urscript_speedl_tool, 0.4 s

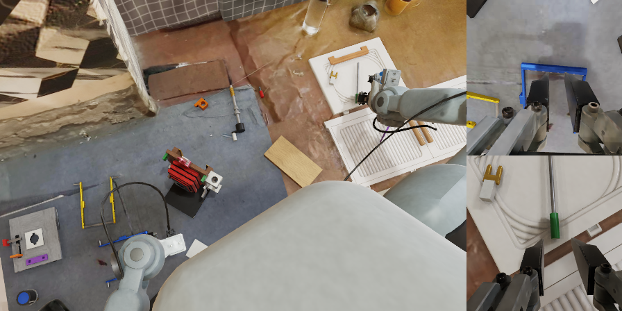R 447 1116 540, 6 88 47, 99 0 -14, 28. L -220 1067 41, -10 99 11, 32 13 -94, 15. Camera 1202, 0 96 29, 100 0 0

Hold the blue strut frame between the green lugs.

speedl(in_tool([-0.001, 0.000, 0.001, 0.00, 0.00, 0.00]), a=5) # right
rq_move(185) # right
speedl(in_tool([-0.074, 0.056, 0.063, -0.17, -0.22, 0.05]), a=5) # left
rq_move(219) # left
